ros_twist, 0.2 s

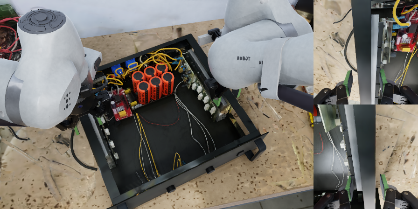R 560 -227 104, -9 -2 -100, 24 -97 0, 54. L 541 142 116, -2 2 -100, 27 -96 -2, 53. Camera 204 30 771, 48 -9 -87, -19 -98 0

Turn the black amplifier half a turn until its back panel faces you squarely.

right_twist: {linear: {x: -0.001, y: 0.001, z: -0.002}, angular: {x: 0.00, y: 0.00, z: 0.00}}
right_gripper: {position: 0.054}
left_twist: {linear: {x: 0.000, y: 0.000, z: 0.000}, angular: {x: 0.00, y: 0.00, z: 0.00}}
left_gripper: {position: 0.054}
